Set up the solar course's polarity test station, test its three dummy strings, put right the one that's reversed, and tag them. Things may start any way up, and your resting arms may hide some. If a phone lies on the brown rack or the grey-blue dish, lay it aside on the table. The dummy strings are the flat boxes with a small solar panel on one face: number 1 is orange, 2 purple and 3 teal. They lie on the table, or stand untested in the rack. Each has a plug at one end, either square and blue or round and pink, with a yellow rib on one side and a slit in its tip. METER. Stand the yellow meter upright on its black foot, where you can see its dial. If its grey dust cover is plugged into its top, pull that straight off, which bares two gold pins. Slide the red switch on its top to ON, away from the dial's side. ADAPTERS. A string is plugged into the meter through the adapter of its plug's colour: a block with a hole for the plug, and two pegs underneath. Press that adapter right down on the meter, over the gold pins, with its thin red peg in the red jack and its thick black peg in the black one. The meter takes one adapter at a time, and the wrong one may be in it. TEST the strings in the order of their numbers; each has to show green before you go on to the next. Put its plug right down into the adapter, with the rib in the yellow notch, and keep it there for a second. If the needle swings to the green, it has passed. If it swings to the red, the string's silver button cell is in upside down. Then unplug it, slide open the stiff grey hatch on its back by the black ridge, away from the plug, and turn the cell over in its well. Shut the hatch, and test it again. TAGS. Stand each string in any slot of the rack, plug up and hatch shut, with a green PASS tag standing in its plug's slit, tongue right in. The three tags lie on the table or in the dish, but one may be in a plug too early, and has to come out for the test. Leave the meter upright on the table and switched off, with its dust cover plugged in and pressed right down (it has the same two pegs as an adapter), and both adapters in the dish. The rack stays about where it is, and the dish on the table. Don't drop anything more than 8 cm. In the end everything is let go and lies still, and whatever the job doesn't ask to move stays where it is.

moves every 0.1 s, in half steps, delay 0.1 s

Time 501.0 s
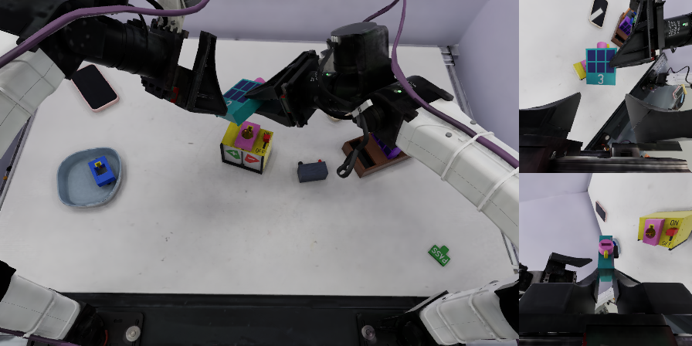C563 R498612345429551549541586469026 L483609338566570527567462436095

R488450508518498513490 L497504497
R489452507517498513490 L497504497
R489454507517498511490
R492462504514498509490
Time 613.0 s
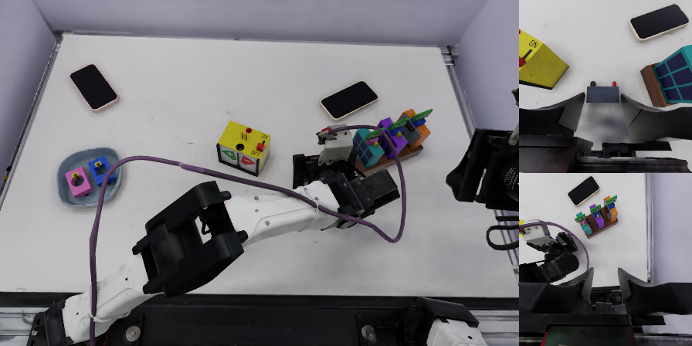C563 R581614308506570571600499492052 L534670340483554582598504517077

L502522505
L501522503
L497522501499500502460
L498514499499500502460
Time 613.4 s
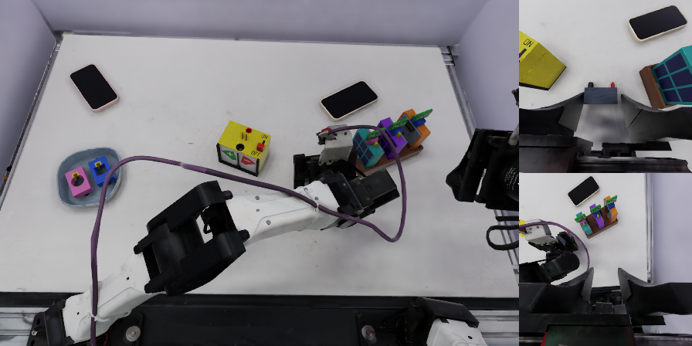C563 R581614308506570571600499492052 L535671341484554583598503517071

L498504499500500500460
L498504499500500500460
L496502499500500500460
L496502499500498500460
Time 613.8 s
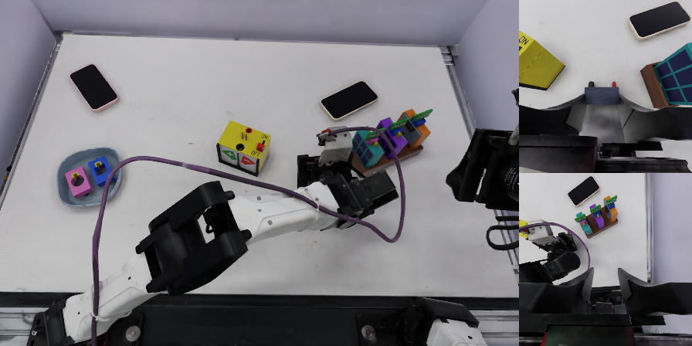C563 R581614308506570571600499492052 L535672341484554583599504517061

L497504497
L497504497
L497502497
L497504497
L497502497
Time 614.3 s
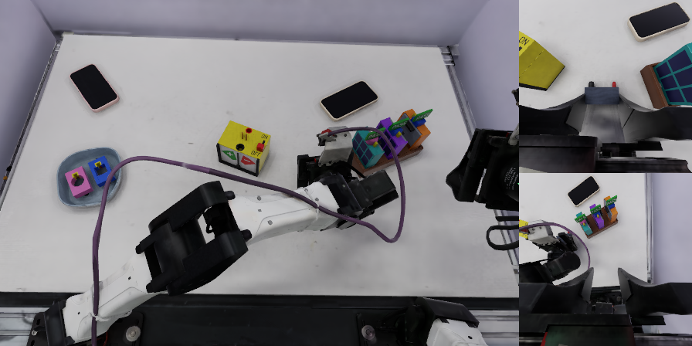C563 R581614308506570571600499492052 L535672341484553583599504517061

L497502497
L497504497
L497504497
L499504497
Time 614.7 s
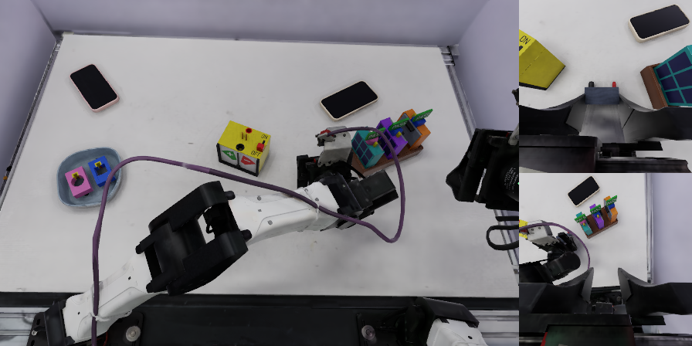C563 R581614308506570571600499492052 L535672341484553583598503518061

L499504497
hold
L494490493495502507490
L485476490492502510490
L476458478483498504490
L469438469476492495490
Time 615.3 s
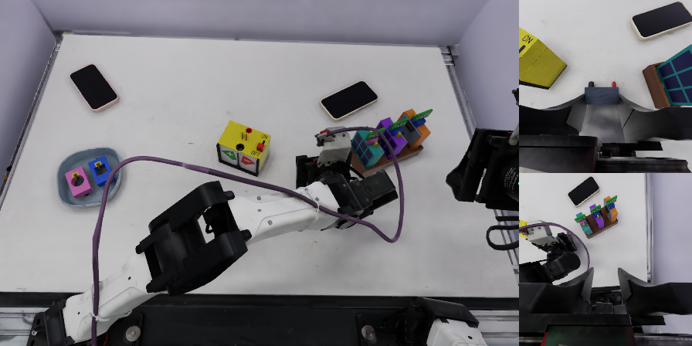C563 R581614308506570571600499492052 L534672340482555582598505518061

L445402452455478477490
L422368441441466459490
L410336445431454440490
L412312454430444425490
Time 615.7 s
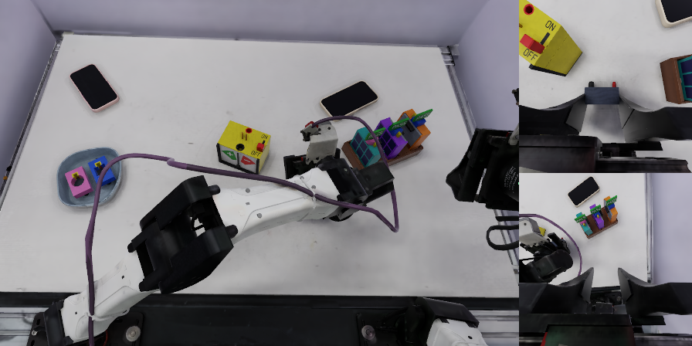C563 R581614308506570571600499492052 L525668333477573565596507527061

L427318466430442418490
L437340468428444418490
L445372471425448421490
L452388475422452422490
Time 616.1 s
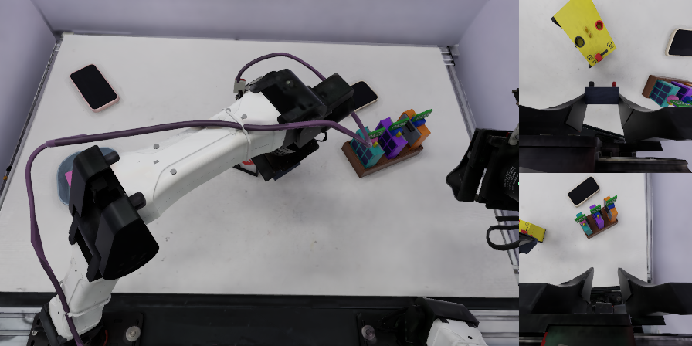C563 R581614308506570571600499492052 L512646331492595530581489557061

L463394490425452421490
L471390502431454416490
L475404527439454417490
L477424549444456421490
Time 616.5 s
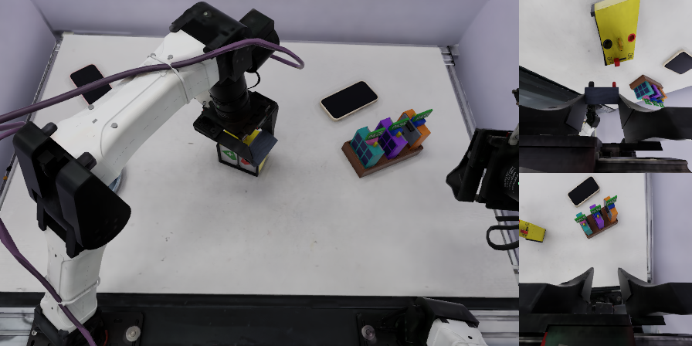C563 R581614308506570571600499492052 L502638333519598494556494583061

L488468577464466437490
L499514600478476451490
L514550578492490471490
L524558556503498482490
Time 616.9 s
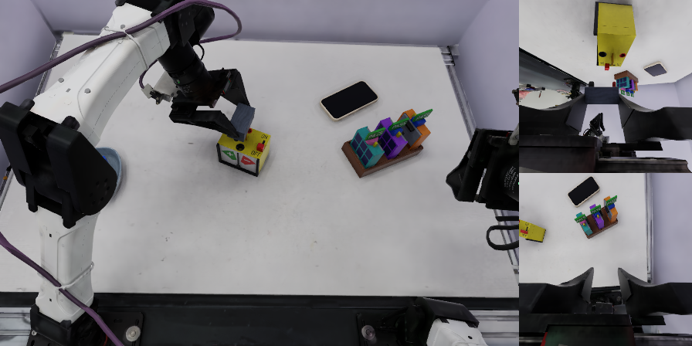C563 R581614308506570571600499492052 L495638346544587480534504594061

L525532524509504486490
L519512505509504486490
L518496503509504488490
L518482504511504487490
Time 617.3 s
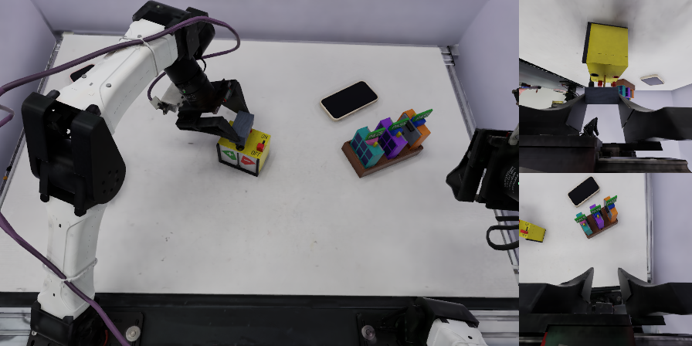C563 R581614308506570571600499492052 L495649349546586477533508594061

L518466509515504489490
L518466509515504489490
L517466506513504488490
L517464506513504488490
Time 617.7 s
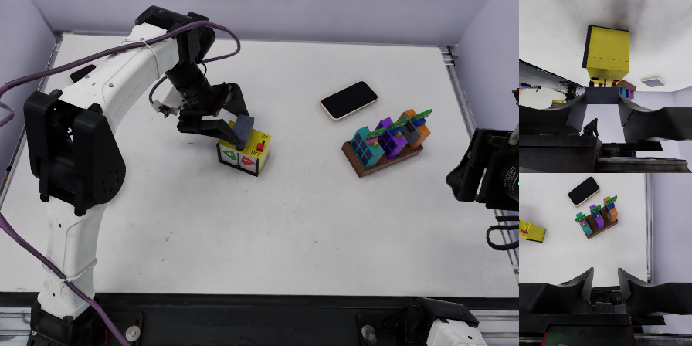C563 R581614308506570571600499492052 L495650349546586477533508594061

L515466506512504490490
L512468502510504491490
L509472499508504495490
L504478500506502496490
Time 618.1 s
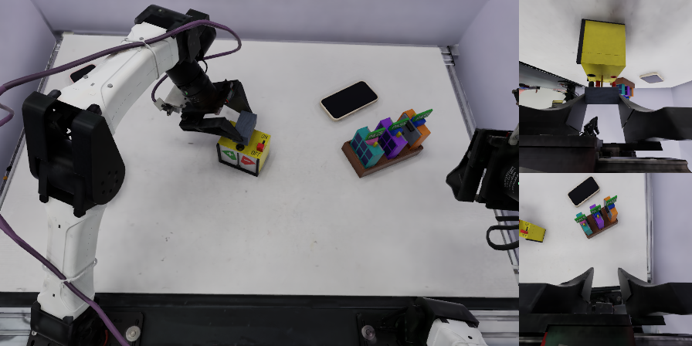C563 R581614308506570571600499492052 L497648350549585479533504594061

L500488500
hold
L498504499
L498504499
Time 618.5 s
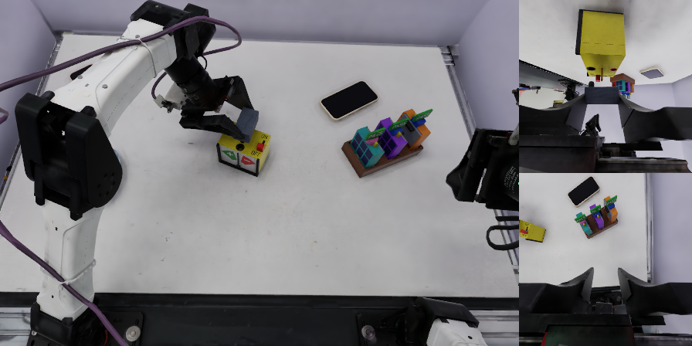C563 R581614308506570571600499492052 L498645349550584480534502594061

L497506501
L497504501
L497504501
L497504501
L499504502
L499504502
L499504502
L496508499500508500490
L493510495500516500490
L494518500500516500490
L495526502497514501490
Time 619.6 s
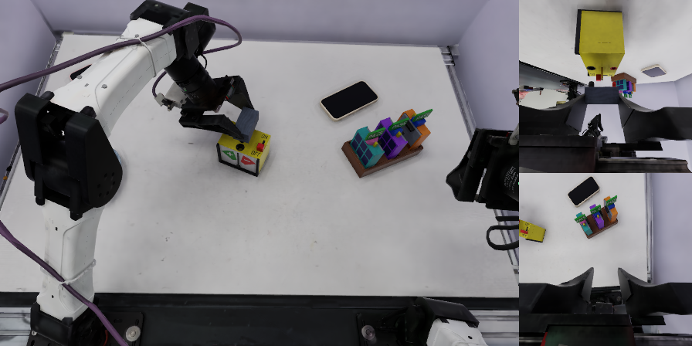C563 R581614308506570571600499492052 L498644349550584481538499593061

L497540503495508502490
L497546503493504502490
L496542500493502502490
L494542498493500502490
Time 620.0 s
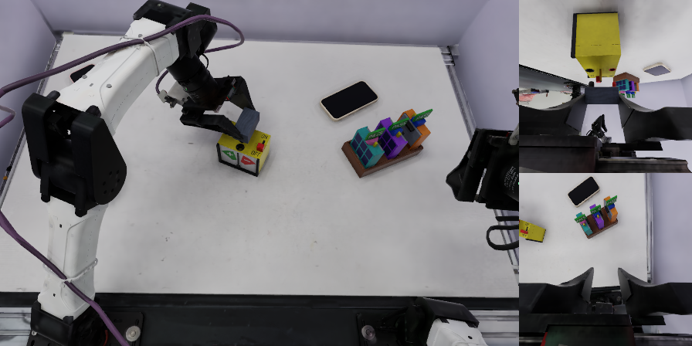C563 R581614308506570571600499492052 L498646349549584479542498591061

L494542498490500503490
L494534498493500502490
L497524503
L497524503494498500490
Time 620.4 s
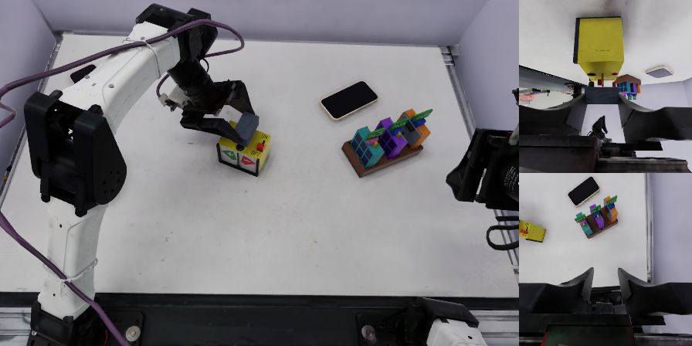C563 R581614308506570571600499492052 L497648349549584478543499590061

L496524500493498502490
L496524500493498502490
L496524500493498502490
L496522500493498502490
L497516501
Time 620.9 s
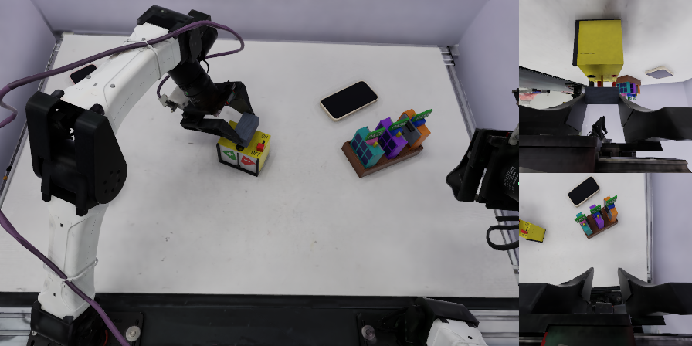C563 R581614308506570571600499492052 L497649349549584477542500591061

L498506499
hold
L503494499
L501494498
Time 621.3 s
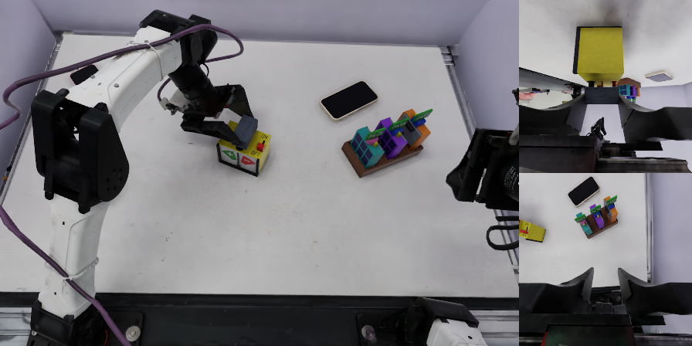C563 R581614308506570571600499492052 L497652349549584476542502591061

L502494501
L500494500
L500494500
L500494500
L500494500
L500494500
L501500503
L500506504504500501490
L499510504
L497514501501500503490
L498512499
L498506499
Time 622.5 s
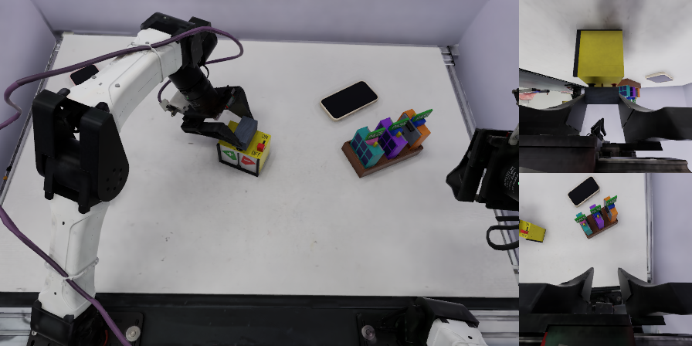C563 R581614308506570571600499492052 L497653349549584476542502591061

L498504499
hold
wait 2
L499506502
L499510504504500501490
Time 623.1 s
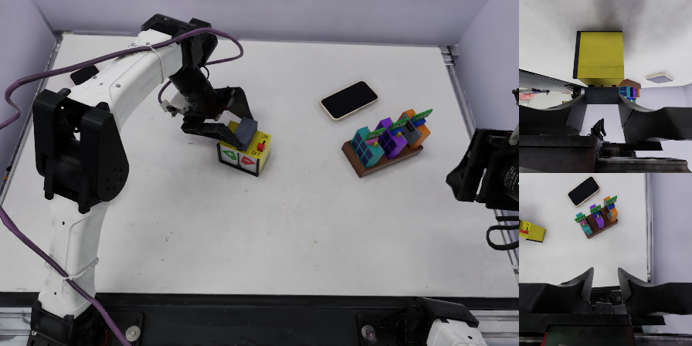C563 R581614308506570571600499492052 L497654349549584476542502591061

L499514504
L496516499501500503490
L497508501
L497508501
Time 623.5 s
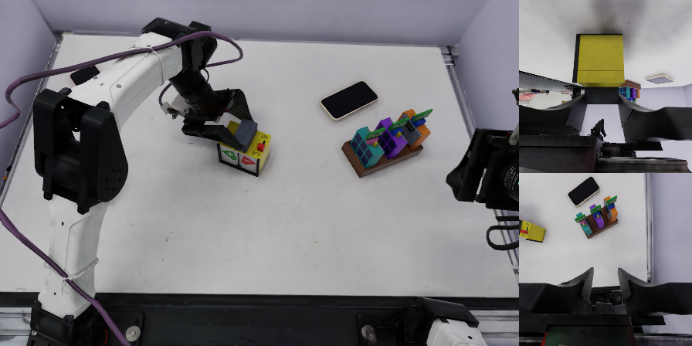C563 R581614308506570571600499492052 L497655349549584476542502591062

L497508501
L496508500
L496508500
L496508499
L496508499
L496508499
L498508499
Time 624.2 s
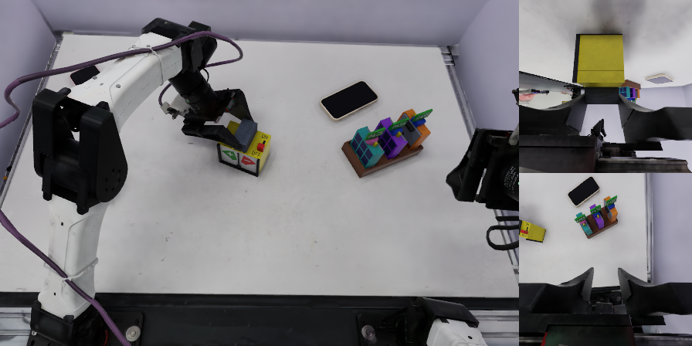C563 R581614308506570571600499492052 L497655349549584476542501591061

L498506499
L498506499
L496506500
L497506501
L497506501
L497506501
L497506501
L497506501
L497506501
L497506501
L497510501
L497514503501500503490
L493518502
L492520499
L493520497
L493522497
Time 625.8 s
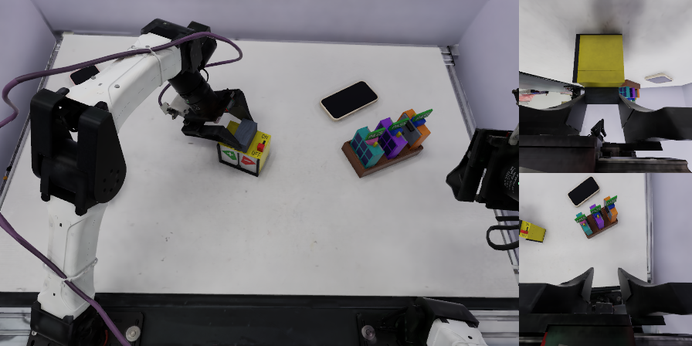C563 R581614308506570571600499492052 L497655349550584477541500591061

L493522497
L493522497
L493522497496502505490
L493522497496502505490
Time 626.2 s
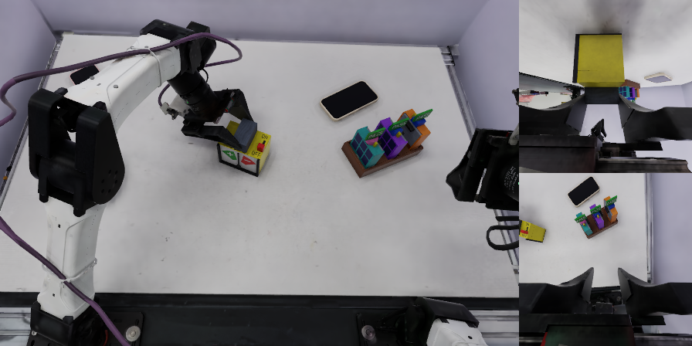C563 R581614308506570571600499492052 L497655349550584478541500591061

L493522497496502505490
L494522500
L494522500
L494522500
L494522500
L494520500
L494522500
L494512500
L494502500
L494502500497502503529
L494502500497502503529
L494502500497502503528
L503486499
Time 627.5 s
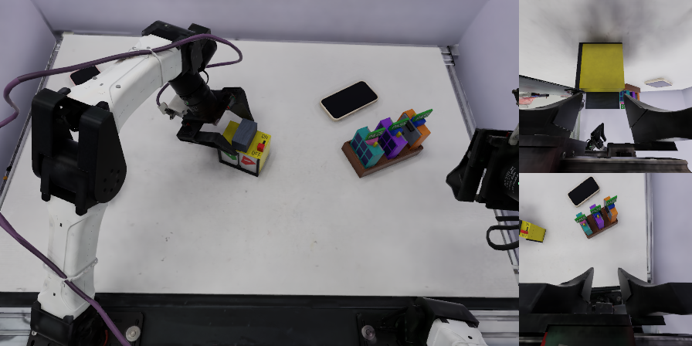C563 R581614308506570571600499492052 L495658349545586477541502591088

L509472499499500491500
L513466500500500487500
L515468501500500487500
L513470500500500487500
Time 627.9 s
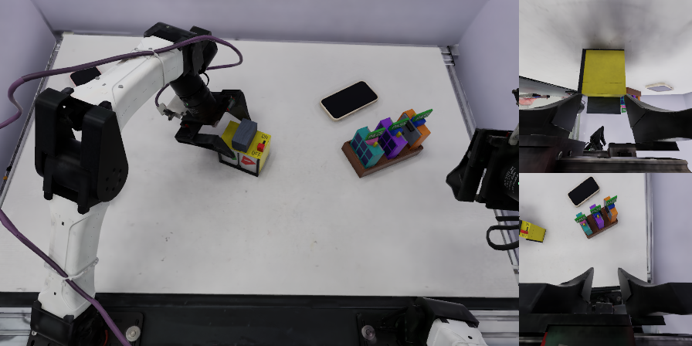C563 R581614308506570571600499492052 L494659349543587477542504591090

L511476500500500489500
L505484493496500494500
L498488489
L490474486493500502500
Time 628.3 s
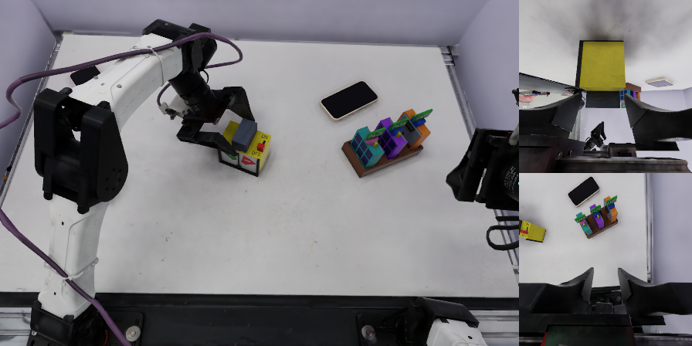C563 R581614308506570571600499492052 L496656349547585476542503591090

L482460485492500504500
L479436492495500502500
L477424498
L485434505500500500500
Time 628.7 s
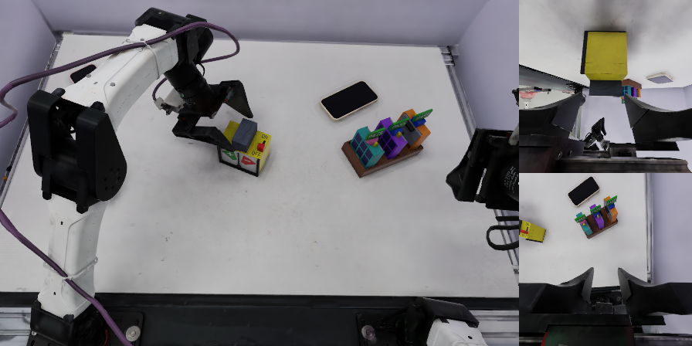C563 R581614308506570571600499492052 L494649349547584475542503591090

L495456509502500501500
L498494499
L500518494492500505500
L498526493490500505500
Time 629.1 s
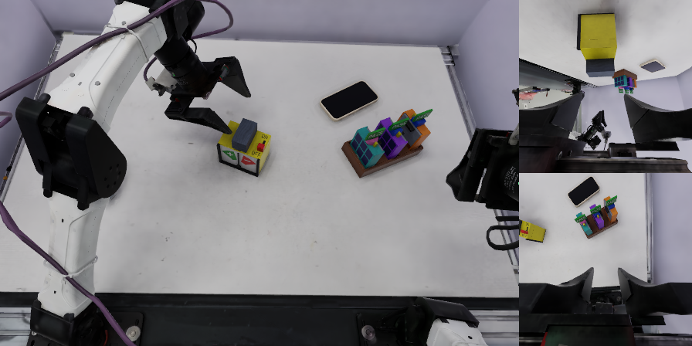C563 R581614308506570571600499492052 L493638351549585480541497591090

L500524496492500504500
L501524498494500504500
L501520498
L501520498
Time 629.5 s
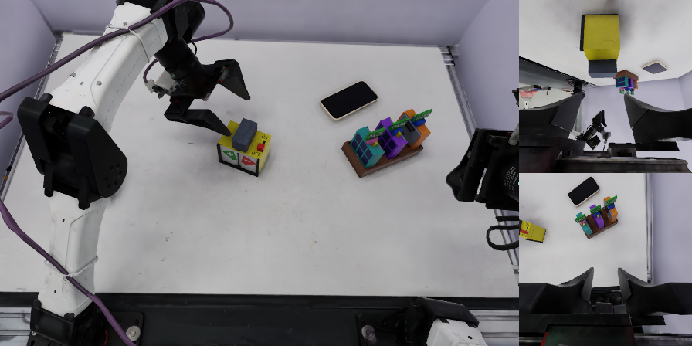C563 R581614308506570571600499492052 L493639351549584478541500591090

L501516498
L501514498
L502510501
L499506502
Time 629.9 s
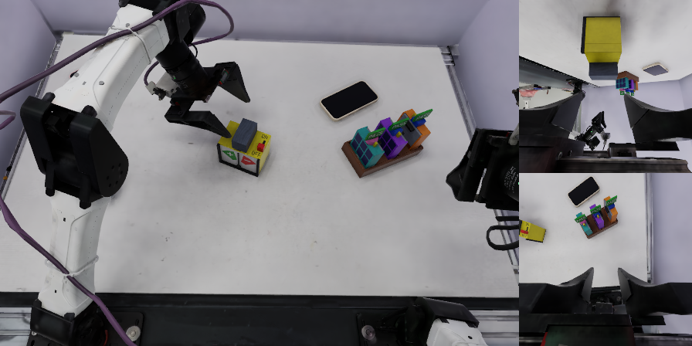C563 R581614308506570571600499492052 L493641350548584477541502591090

L499504504
hold
hold
hold
hold
